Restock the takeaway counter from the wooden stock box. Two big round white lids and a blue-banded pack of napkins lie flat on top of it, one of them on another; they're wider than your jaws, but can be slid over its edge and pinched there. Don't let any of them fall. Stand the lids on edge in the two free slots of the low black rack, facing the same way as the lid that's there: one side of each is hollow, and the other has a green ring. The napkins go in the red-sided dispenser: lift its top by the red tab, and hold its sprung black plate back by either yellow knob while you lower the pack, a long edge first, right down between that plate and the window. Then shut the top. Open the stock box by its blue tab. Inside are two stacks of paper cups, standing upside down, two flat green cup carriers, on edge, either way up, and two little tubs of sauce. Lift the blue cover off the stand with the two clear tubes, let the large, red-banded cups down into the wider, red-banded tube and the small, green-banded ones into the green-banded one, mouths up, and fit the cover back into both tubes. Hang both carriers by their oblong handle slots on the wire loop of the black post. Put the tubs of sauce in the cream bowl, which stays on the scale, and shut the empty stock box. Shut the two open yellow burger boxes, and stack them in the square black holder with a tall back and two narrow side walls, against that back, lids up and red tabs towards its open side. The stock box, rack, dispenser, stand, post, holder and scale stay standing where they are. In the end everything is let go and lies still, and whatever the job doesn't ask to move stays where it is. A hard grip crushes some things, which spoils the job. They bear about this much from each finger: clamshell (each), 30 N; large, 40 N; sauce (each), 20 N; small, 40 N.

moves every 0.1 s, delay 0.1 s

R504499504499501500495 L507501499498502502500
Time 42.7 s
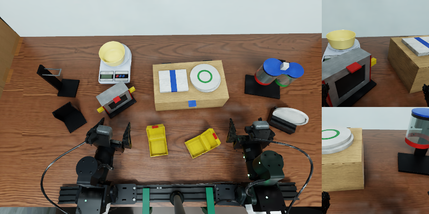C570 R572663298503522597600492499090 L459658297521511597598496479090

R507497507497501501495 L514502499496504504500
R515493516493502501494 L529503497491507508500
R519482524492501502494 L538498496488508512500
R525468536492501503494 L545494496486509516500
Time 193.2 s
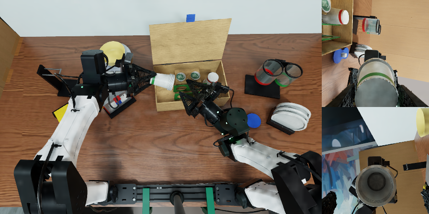C570 R515641320428488569480598495077 L494636325595522524520402509039

R486495504501495500500
R488499503500496500500
R489500503500496500500
R489498504500496500500
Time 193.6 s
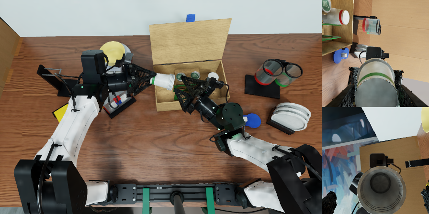C570 R511640322425487565480598496077 L494636326595522524520402510039

R491496503501497500500
R491496502
R491498503500497500500
R491499503
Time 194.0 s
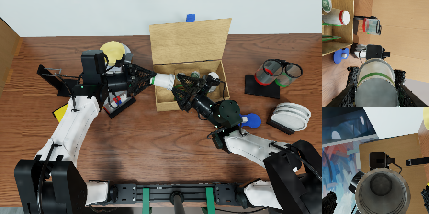C570 R508639323424486563479598496077 L494636326594522525520403510039

R494498503
R495499501
R497500501
R498502501
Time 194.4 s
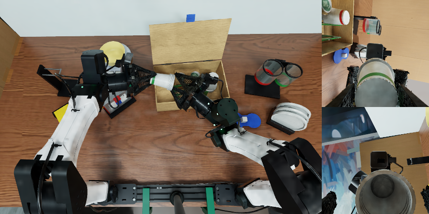C570 R506638324423486562479598497077 L494636326594522525520403510039

R498502501499499500495
R498501501499499500495
R499500501500499500490
R499500500500499500490
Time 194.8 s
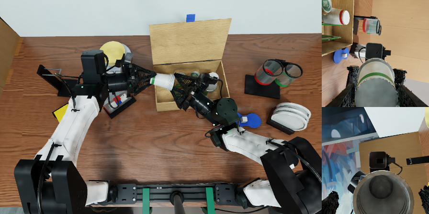C570 R506639324423486562479598496071 L494636326594522525520403510039

R500500500500499500490
R500500500500500500490
R500500500500500500490
R501499500500500500490
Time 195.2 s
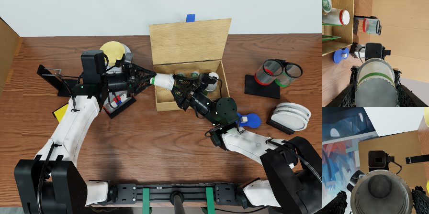C570 R506639324422487561480598495056 L494636326594522524520403510039

R501497500500501500490
R501497500501501500495
R501497500501501500495
R501497500501500500495
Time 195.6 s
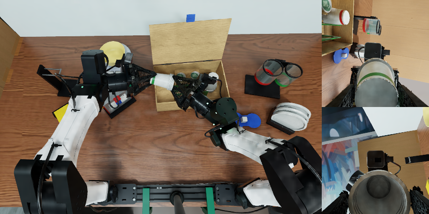C570 R506639324422487561480598495053 L494636326594522524520403510039

R501497500501500500505
R501497500
R501497500
R501497500
R501497500
R501497500
R500497500
R500497500
R500497500
R500498500
R500498500
R500498500
R500498500 L500500500500500500524
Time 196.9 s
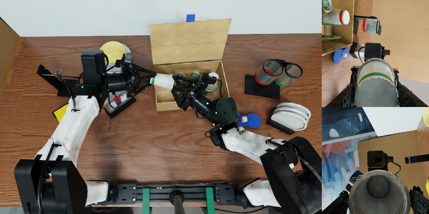C570 R506639324422487561480598495053 L494636326594522524520403510039

R500498500 L500500500500500500524
L500500500500500500514
hold
R500502499
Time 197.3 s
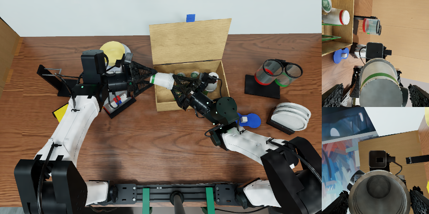C570 R506638324422486561480598496053 L494636326594522524520403510062

R500502499
R503502500
R506501501499501499500
R517501502497501494500 L492499500
R530501505496502488500 L485498500
R542497507498502483500 L476495500502500502500
R545493506500500480500 L469489504507500502500
R545489505501499479500 L492497510517503509500
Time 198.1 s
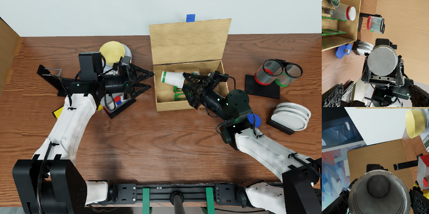C570 R517641327425504566493599486053 L490638324594525523522404517062

R544488504502497478500 L518507515525507515500
R544488505503497477500 L544522520528508523500
R545489507504496476500 L557531524529507528500
R548489508504496475500 L560536528529504531500
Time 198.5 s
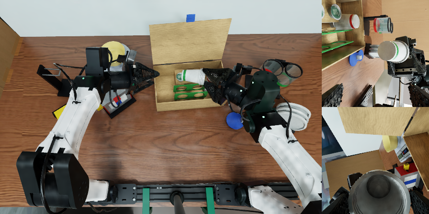C570 R534640329430528566516596476053 L498641327592533521535407492062

R551489509503496473500 L557539532530502532500
R558492512502496470500 L555539536532501533500
R564497517501496468500 L554538537533501534500
R572502520499497465500 L554537538534501534500
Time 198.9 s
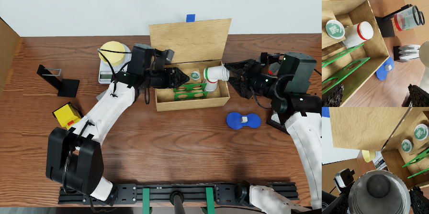C570 R553635330440549563540587471053 L521654333581552525558428461062

R578504521497498462500 L554535539535501533500
R583505522496498459500 L553534539535500533500
R586507522495499458500 L551533538534500533500
R589509520492500458500 L538525534529499528500
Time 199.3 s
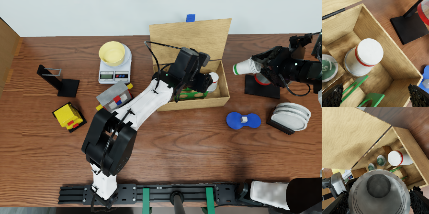C570 R577632336462570561567566466053 L544667341565565538570465438062

R590511517490501459500 L525517530524498522500
R591512516488502459500 L506506524516496514500
R592512514487503460500 L496500518510496509500
R579519510487503466500 L493496513505496505500
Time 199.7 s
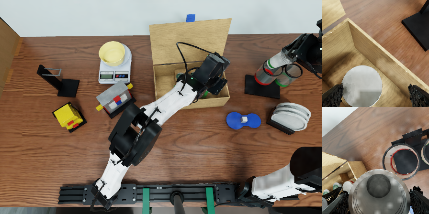C570 R604629342494582557587532462053 L555674346554568550572494431062

R567525506487504472500 L496497510503497503500
R543529502489503482500 L496499508502497502500
R527528502492502489500 L496501506501497502500
R514525500493501495500 L497502505
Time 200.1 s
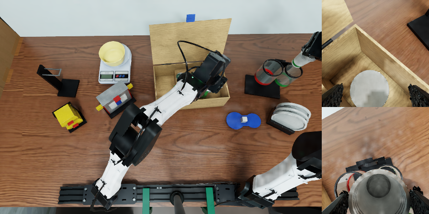C570 R621631345518583552591505460053 L554673348551567553573498432062

R508527497492502499500 L498501503
R506524497493502501500 L499499502
R505523497494502502500 L499499501
R505523498494502502500
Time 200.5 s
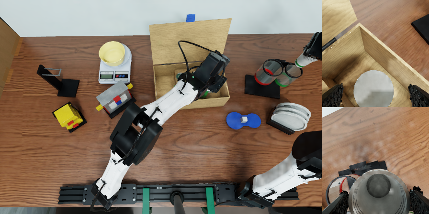C570 R623632345521583551591501460053 L553673349550568554574499433062

R505523498494502502500
R504520499495502501500
R503517499496501501500
R502510500
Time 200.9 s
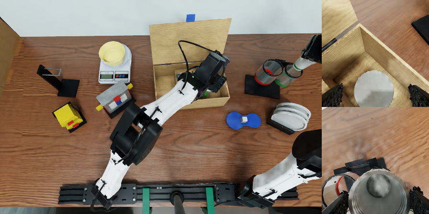C570 R624636344521585548591501459053 L553673349550568554574499433062

R502503500
R501499501
hold
hold
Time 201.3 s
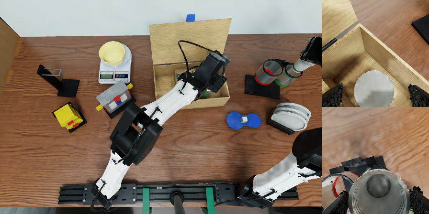C570 R624638344521586547591500458053 L553673349549568554574499433062

hold
R498502501 L499502502
R497504501 L498505505
R495511499 L499512505
R493515497 L499518504498500501500
R493515496 L498519504
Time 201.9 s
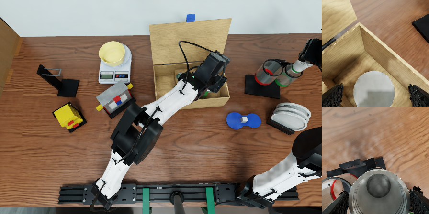C570 R625642345521586546591500458053 L554675349549568554574499433062

R494508495 L498516503498500501500
R494499495504500499500 L498510503
R495492496505500499500 L499505503
R495488496505500499500 L499503503
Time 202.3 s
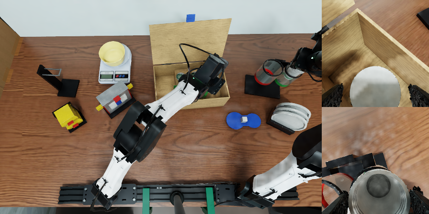C570 R625652345520588543591500458053 L553679349548571552574499433062

R495487498505500499500 L499502503
R494489498504499499500 L499502503
R494488498504499499500 L499502503
R494488498504499499500 L499503502
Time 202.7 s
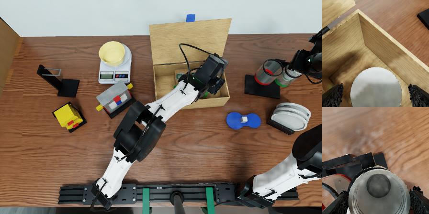C570 R625655345520588544591500458053 L553679350548570553575499433062

R495487499504500499500 L499503500
R495485499504500499500 L500503499
R495485498504500499500 L500502499
R495485498504500499500 L499502499499500501495
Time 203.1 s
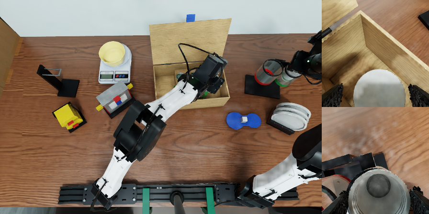C570 R625656345520587544591500458053 L553680350549570553574499433062

R495485498504500499500 L499503499499500501495
R495485498504500499500 L499502499500500501490
R495485498503500499500 L499501499500500501490
R496485498503500499500 L499501499500500501490
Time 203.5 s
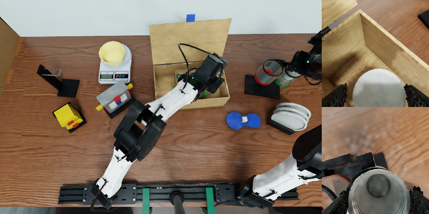C570 R625656345521587545591500458053 L553680350549570552574498433052

R497487499 L499501499500500501490
R497492500 L499501499500500501490
R498498500 L499501499500500501495
R498501501 L499501499500500501495
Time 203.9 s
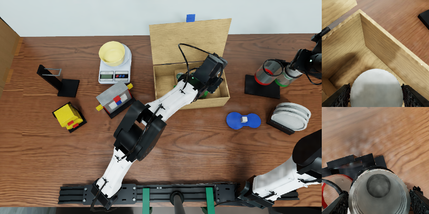C570 R624652344522585547591500458053 L553680350549570552574498433048

L499501499500500501495
L500501499500500501505
hold
hold
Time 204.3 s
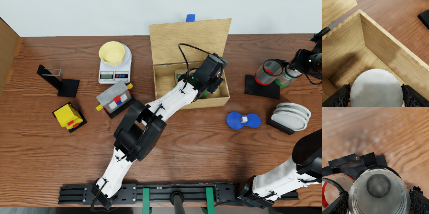C570 R624652344521586547591500458053 L553680350549570552574498433048

hold
R501502501 L500498500
R501503501 L499497500
R500506501501500500500 L500490502
R500510501 L501485504
R499513500 L503477506
